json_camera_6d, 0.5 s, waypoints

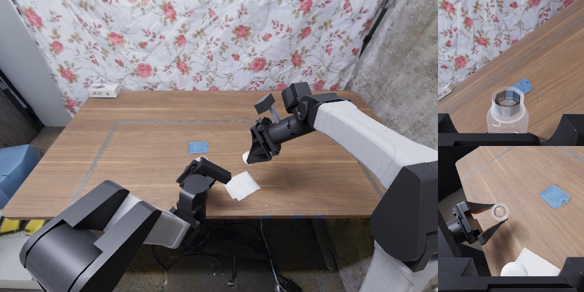R 98 37 603, -76 33 55, 41 -42 81, 33. L -88 85 679, -1 -60 80, 81 46 35, 42. Camera 627, 1 -69 -73
{"right": {"position": [0.098, 0.037, 0.603], "rotation": [-0.499, -0.847, -0.185, 0.409, -0.418, 0.811], "gripper": 0.033}, "left": {"position": [-0.088, 0.085, 0.679], "rotation": [0.583, -0.653, -0.483, 0.812, 0.464, 0.354], "gripper": 0.042}}

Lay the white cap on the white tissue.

{"right": {"position": [0.095, 0.061, 0.620], "rotation": [-0.543, -0.837, 0.076, 0.643, -0.356, 0.678], "gripper": 0.000}, "left": {"position": [-0.153, 0.052, 0.707], "rotation": [0.353, -0.706, -0.615, 0.935, 0.291, 0.203], "gripper": 0.000}}
